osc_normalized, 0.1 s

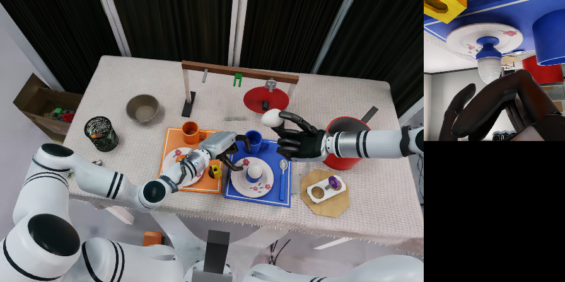R 384 -101 278, 65 68 33, 12 34 -93, 43, tips -24 96 120, -41 131 137, -37 79 86, -44 88 62, -63 86 55. L 345 -44 106, -17 -85 -49, 97 -24 8, 56, tips 7 87 124, 25 134 144, 24 83 82, 40 84 70, 57 81 61. Camera 5 1 834, 47 7 -88, 15 -99 0

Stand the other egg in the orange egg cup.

[0.013, 0.037, 0.002, 0.052, 0.057, -0.022, 1.00, 0.000, 0.000, 0.000, 0.000, 0.000, 0.000, 0.000, 0.000, 0.000, 0.000, 0.000, 0.000, 0.000, 0.000, 0.000, 0.023, 0.029, 0.066, -0.016, -0.053, -0.023, -0.25, 0.000, 0.000, 0.000, 0.000, 0.000, 0.000, 0.000, 0.000, 0.000, 0.000, 0.000, 0.000, 0.000, 0.000, 0.000]
